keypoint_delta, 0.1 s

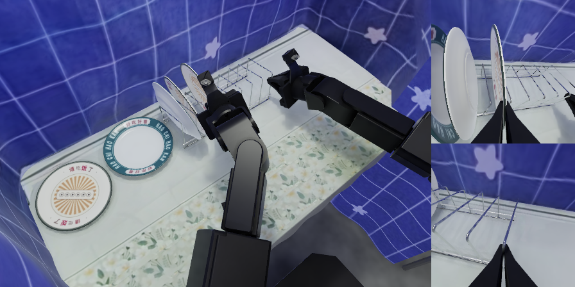R 152 626 585, -62 44 65, 70 -6 71, 2. L -2 555 452, -24 50 83, 87 -27 41, 2. Camera 707, 0 85 52, 100 0 0

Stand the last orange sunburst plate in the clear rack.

R500500500503500503497500497 L493507495495504497503502500
